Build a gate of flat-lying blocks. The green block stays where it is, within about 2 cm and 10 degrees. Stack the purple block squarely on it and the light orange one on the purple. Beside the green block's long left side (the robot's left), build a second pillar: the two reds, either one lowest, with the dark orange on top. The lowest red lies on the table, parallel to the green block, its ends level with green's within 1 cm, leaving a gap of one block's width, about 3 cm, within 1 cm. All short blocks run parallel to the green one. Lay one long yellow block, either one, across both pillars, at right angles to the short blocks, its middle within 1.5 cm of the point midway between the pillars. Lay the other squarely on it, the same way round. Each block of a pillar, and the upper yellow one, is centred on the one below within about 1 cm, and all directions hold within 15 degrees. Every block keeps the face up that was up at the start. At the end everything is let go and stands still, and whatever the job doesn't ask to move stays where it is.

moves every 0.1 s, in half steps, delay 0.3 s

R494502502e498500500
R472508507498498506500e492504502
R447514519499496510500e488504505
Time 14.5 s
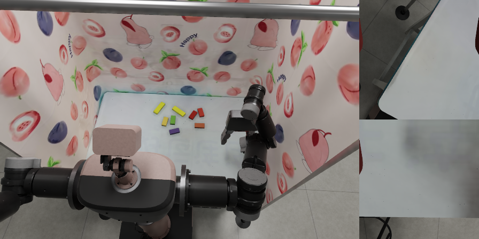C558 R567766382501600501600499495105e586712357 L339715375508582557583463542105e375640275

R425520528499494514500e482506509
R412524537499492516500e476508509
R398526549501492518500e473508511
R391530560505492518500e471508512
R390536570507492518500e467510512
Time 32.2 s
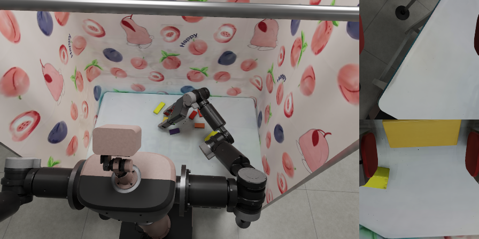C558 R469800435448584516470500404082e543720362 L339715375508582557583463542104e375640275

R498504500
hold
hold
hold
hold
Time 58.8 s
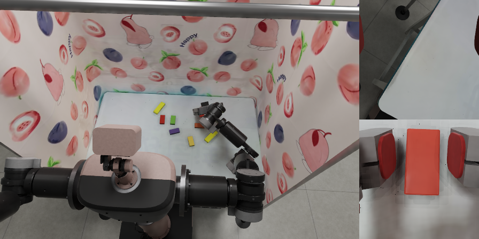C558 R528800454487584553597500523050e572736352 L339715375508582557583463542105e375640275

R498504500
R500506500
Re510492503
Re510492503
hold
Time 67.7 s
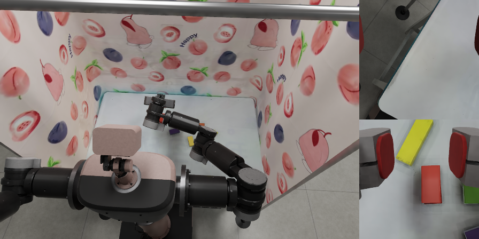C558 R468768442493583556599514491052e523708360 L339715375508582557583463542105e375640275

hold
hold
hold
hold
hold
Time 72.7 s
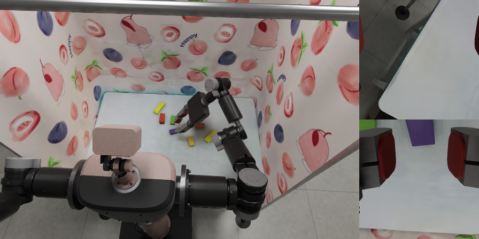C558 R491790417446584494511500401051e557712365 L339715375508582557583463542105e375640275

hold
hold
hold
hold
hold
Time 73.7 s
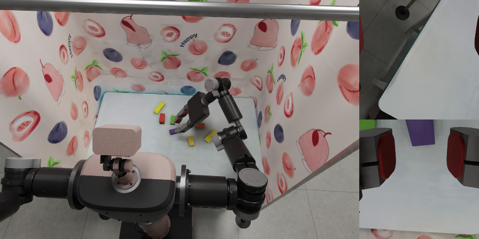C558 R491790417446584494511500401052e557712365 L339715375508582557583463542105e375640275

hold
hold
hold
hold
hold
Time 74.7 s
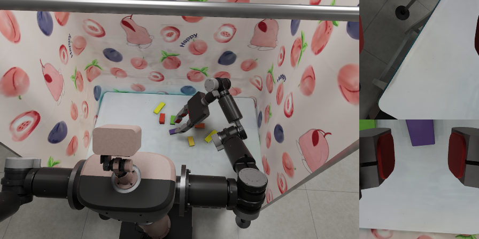C558 R491790417446584494511500401053e557712365 L339715375508582557583463542105e375640275

hold
hold
hold
hold
hold
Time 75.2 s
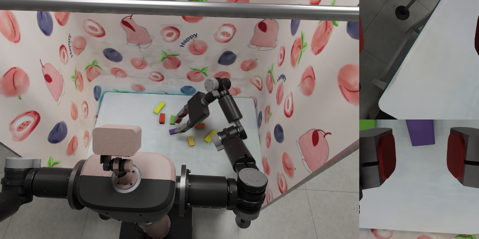C558 R491790417446584494511500401051e557712365 L339715375508582557583463542105e375640275

hold
hold
hold
hold
hold
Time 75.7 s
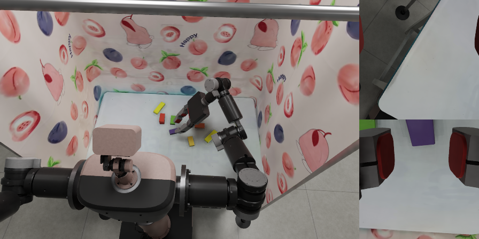C558 R491790417446584494511500401052e557712365 L339715375508582557583463542105e375640275

hold
R496508498
R492514498
R492516498
R490516499
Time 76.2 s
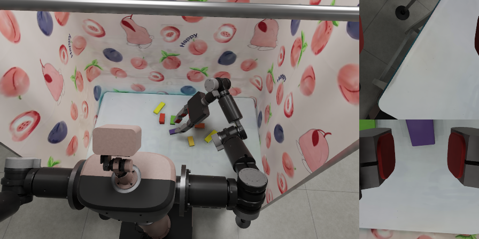C558 R491790417446584494511500401053e556712365 L339715375508582557583463542105e375640275

R490516499
R492516498
R494510500500502500500
R494510500
R494512498
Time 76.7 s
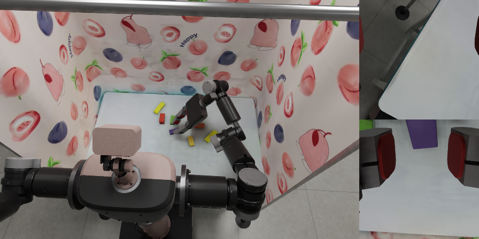C558 R489794417446584495510500401051e555714364 L339715375508582557583463542105e375640275

R494510498
R494510498
R494510498
R496508500
R496506500
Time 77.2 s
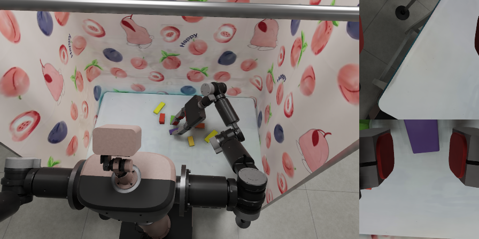C558 R487797417446584495509500400052e554716364 L339715375508582557583463542105e375640275

R496508500
R496506500
R496504498
R496504498
R498506500
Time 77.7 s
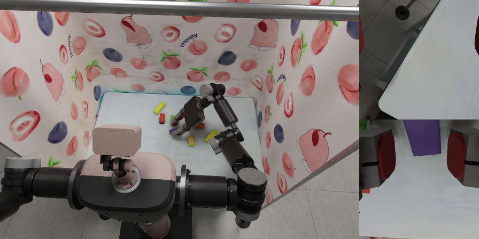C558 R486799417446584495509500400052e554717364 L339715375508582557583463542105e375640275

R498504500
R498504500
hold
R498502500
R498502500
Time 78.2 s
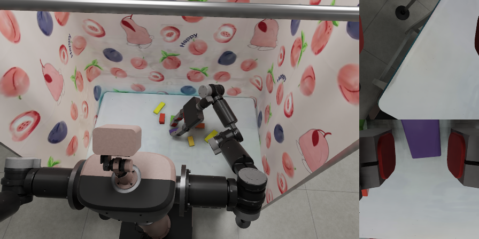C558 R485800417446584495509500400050e553717364 L339715375508582557583463542105e375640275

hold
R498504500
R498504500
R498504500
R498504500
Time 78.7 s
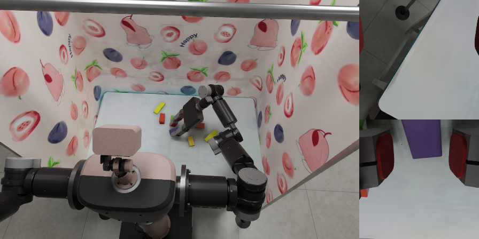C558 R485801417446584495509500400052e553717364 L339715375508582557583463542105e375640275

R498504498
hold
R500500500500500500505
hold
hold
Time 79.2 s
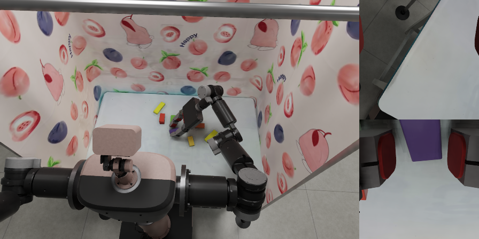C558 R484802417446584495509500400051e552717364 L339715375508582557583463542105e375640275

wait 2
R500500500500500500478
R498500500500500500478
R500500500500500500505
hold
R500500500500500500505
hold
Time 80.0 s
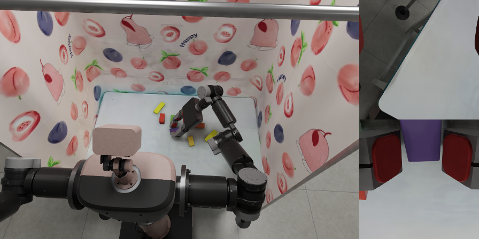C558 R484802417446584495509500400024e552717364 L339715375508582557583463542105e375640275

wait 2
R500476500
R500450502
R500440504
R502440504
R501458512500518502500
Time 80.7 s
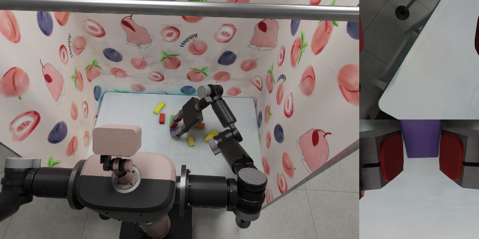C558 R484799416446584494510500400028e553717364 L339715375508582557583463542105e375640275

R501472518500534502500
R499478516500534502500
R497476518500534502500
R501478516500536500500
R501478514500536500500
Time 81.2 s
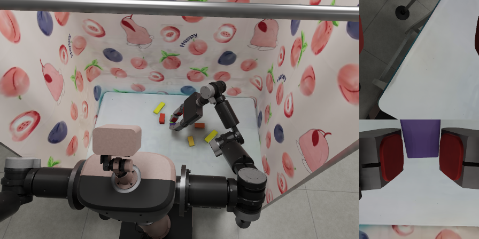C558 R484787419446584503493500400028e555721362 L339715375508582557583463542105e375640275

R499480516500534502500
R497480516500534502500
R497478514498536500500
R497478514498534502500
R497478516500534502500
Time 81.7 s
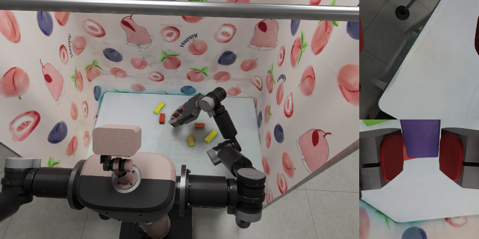C558 R485781424449584522459499409028e552731357 L339715375508582557583463542105e375640275

R499478516500536500500
R499478516500536500500
R497478514500534502500
R497476516500534502500e484490505
R497476516500536502500e489482511
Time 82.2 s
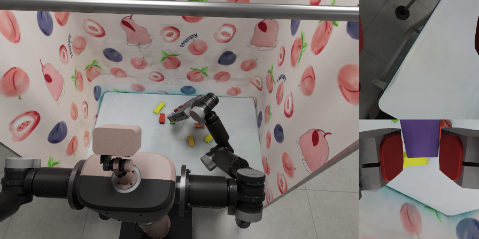C558 R485775429460584537429498429028e544734355 L339715375508582557583463542105e375640275

R498488508500518500500
R498496502
hold
hold
hold
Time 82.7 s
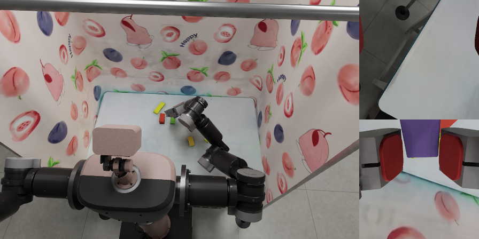C558 R484770432469583546414497449028e539732356 L339715375508582557583463542105e375640275

R500504500500502500500e498500500
R496514502496508500500e494498500
R494526504494516498500e488496501
R494536504492524498500e486498499
R492542506492528500500e484496499
R494548508492530498500e480498497
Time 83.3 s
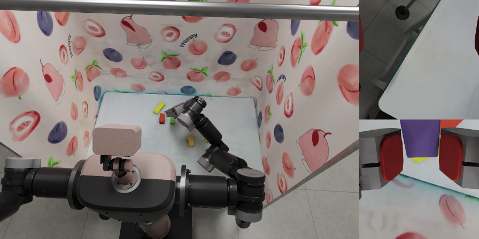C558 R484772433472584546411496454028e538732356 L339715375508582557583463542105e375640275

R497550510494532498500e478496497
R497548514498536498500e478496495
R501546514500534498500e478496495
R503540514502532498500e480496495
R505534514506530498500e480494495
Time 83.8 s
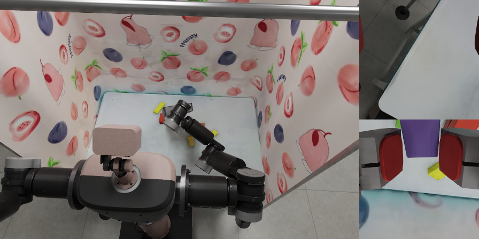C558 R483784436486587547402494483028e534731355 L339715375508582557583463542105e375640275

R505526514508524498500e484498495
R505520514506520500500e486496497
R505512512504514500500e488496497
R502506506504508500500e494498498
Re498500500
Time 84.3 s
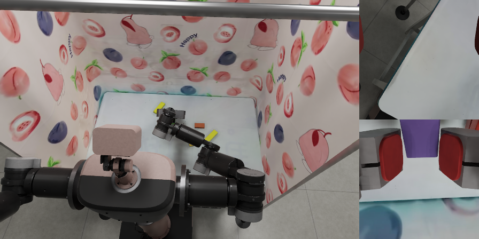C558 R484793440501585553401495511028e528730354 L339715375508582557583463542105e375640275

hold
hold
hold
hold
R500502500
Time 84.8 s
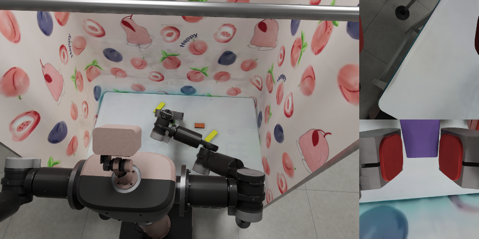C558 R483795441504584554401494516028e527729353 L339715375508582557583463542106e375640275

R500504500
R500506500
R502506500
R502504500
R500504500e490504493
R498506500e489506491
R498508498
R500506498
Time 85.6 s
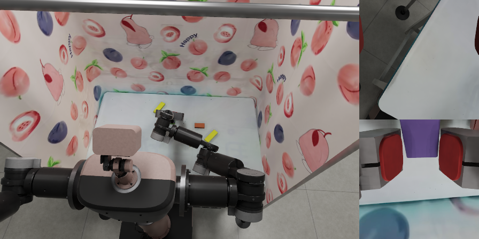C558 R484796441504584555401495516028e527730353 L339715375508582557583463542106e375640275

R500506498
R500504500
R500504500
hold
hold
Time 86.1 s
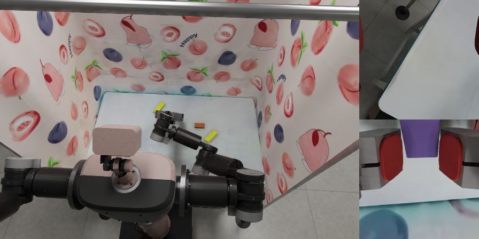C558 R483797441504584555401495515028e526731352 L339715375508582557583463542106e375640275

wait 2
R500498500500500500522
R498496500498500500522
R498492500500500500505
R496488500
R498450500
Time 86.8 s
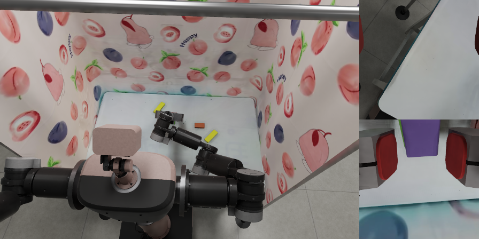C558 R483797441504584554401495515046e526731352 L339715375508582557583463542106e375640275

R500410500
R520412471498484498500
R539430440496468496500
R526468463498482498500
R506494494
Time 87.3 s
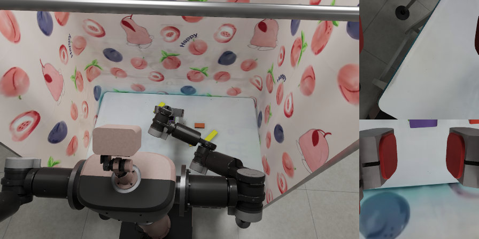C558 R484784439503584554401496513047e525727354 L339715375508582557583463542106e375640275

hold
hold
hold
hold
hold
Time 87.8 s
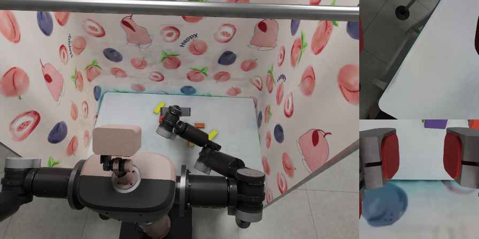C558 R489778433499585553400497502046e530729355 L339715375508582557583463542106e375640275

hold
hold
hold
hold
hold
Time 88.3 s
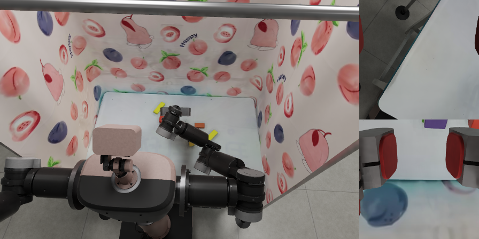C558 R489778433499585553400497502047e530729355 L339715375508582557583463542106e375640275

hold
hold
hold
hold
hold
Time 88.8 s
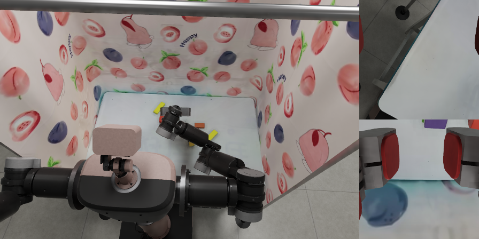C558 R489778433499585553400497502046e530729355 L339715375508582557583463542106e375640275

hold
R500500500500500500505
hold
hold
R500502496500498500500e500506496
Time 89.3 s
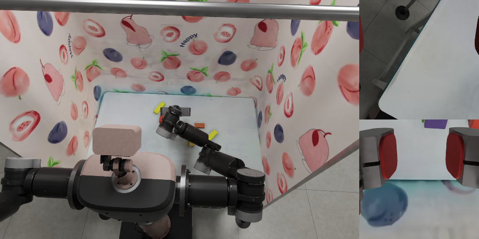C558 R489778433499585553400497502047e530729354 L339715375508582557583463542106e375640275

R503506486502492498500e503522488
R509516474502484496500e507540476
R518524459500480496500e508554464
R527530444498478498500e507562450
R537538436496478498500e509566439
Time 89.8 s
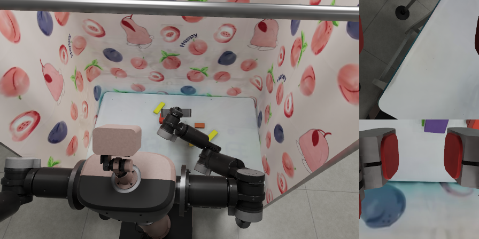C558 R489779431497584553400498498047e530733352 L339715375508582557583463542106e375640275

R548544427496482498500e510564433
R556546421494486500500e510560429
R560546421492490500500e508550431
R554542425492492500500e507538438
R543536440492494500500e505528450
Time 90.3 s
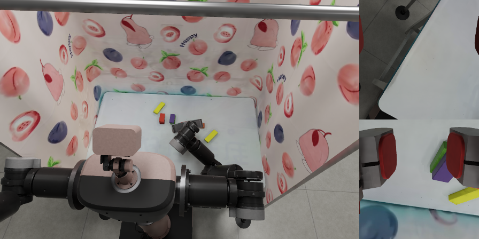C558 R500788415490586550403501478048e533749338 L339715375508582557583463542106e375640275

R526522463e502516470
R509508485e501506488
hold
hold
hold
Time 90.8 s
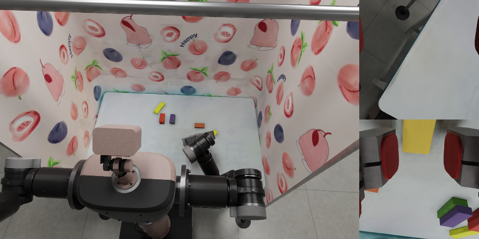C558 R511796400487588545404500472047e534757325 L339715375508582557583463542106e375640275

hold
hold
hold
hold
hold
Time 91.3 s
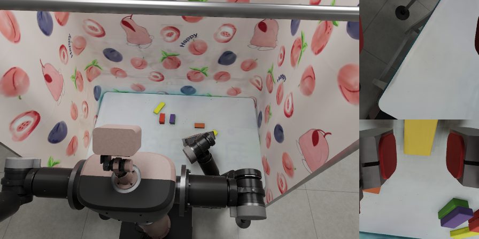C558 R511796400487588545404500472048e534757325 L339715375508582557583463542106e375640275

hold
hold
hold
hold
hold
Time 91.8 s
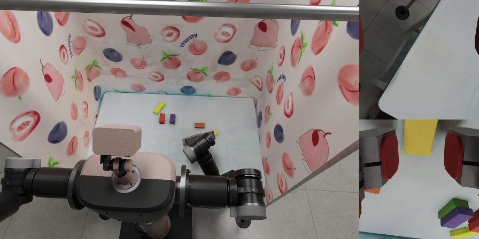C558 R511796400487588545404500472047e534757325 L339715375508582557583463542106e375640275

hold
hold
hold
hold
hold
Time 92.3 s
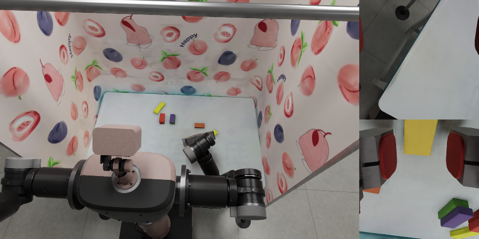C558 R511796400487588545404500472048e534757325 L339715375508582557583463542106e375640275

hold
hold
hold
hold
hold
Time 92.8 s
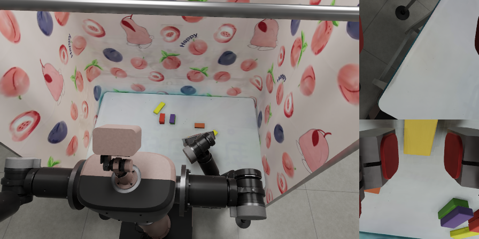C558 R511796400487588545404500472047e534757325 L339715375508582557583463542106e375640275

hold
hold
hold
hold
hold
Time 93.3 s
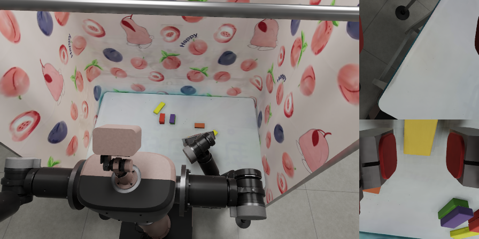C558 R511796400487588545404500472048e534757325 L339715375508582557583463542106e375640275

hold
hold
hold
hold
hold
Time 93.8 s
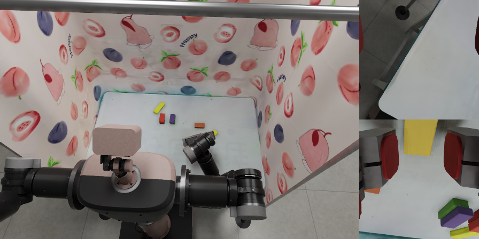C558 R511796400487588545404500472047e534757325 L339715375508582557583463542106e375640275

R500506502500498500506
R500510504500498500506
R500510504
R500508504
R500508504
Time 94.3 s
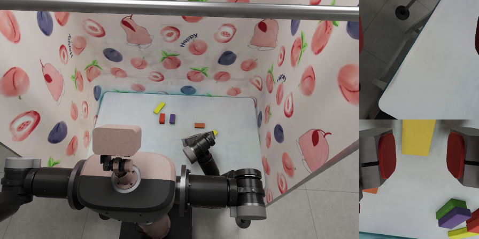C558 R510797400486588545404500471049e535757325 L339715375508582557583463542106e375640275

R500508504
R500506502
R500506502e492500494
R498506502e492500492
R498506500
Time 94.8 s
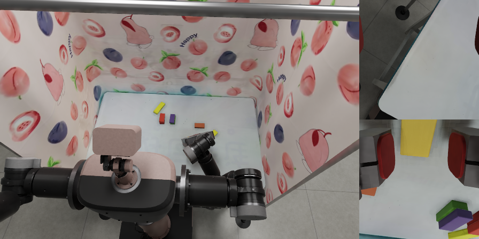C558 R510799401486588545404500471051e536758324 L339715375508582557583463542106e375640275

R500504502
R500504502
hold
R500504502
R500506502
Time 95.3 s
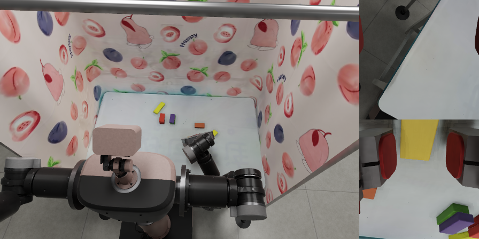C558 R510800402486588545404500471049e535758322 L339715375508582557583463542106e375640275

hold
R500502500
R500504502
hold
R500504502
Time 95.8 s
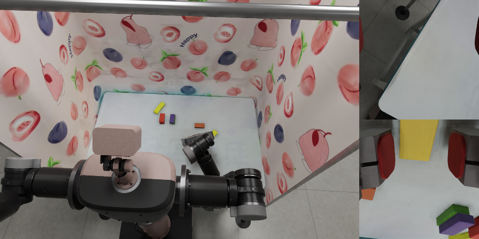C558 R510801402486588545404500471051e535758322 L339715375508582557583463542106e375640275

R498504502
hold
hold
hold
hold
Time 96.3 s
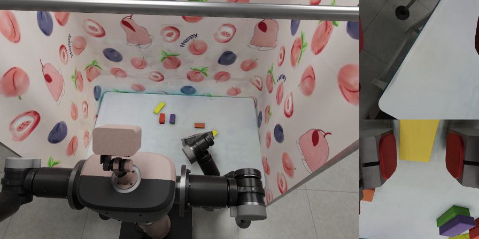C558 R510802403486588545404500470050e536759322 L339715375508582557583463542106e375640275

hold
hold
hold
hold
hold
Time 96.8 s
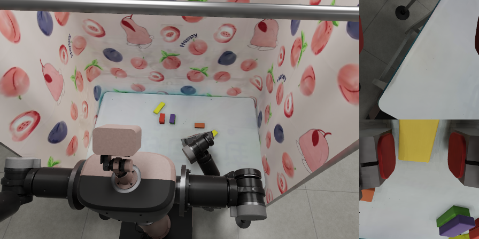C558 R509802403486588545404500471050e536759322 L339715375508582557583463542106e375640275

hold
hold
R500500500500500500481
R502500500500500500478
R500500500500500500506
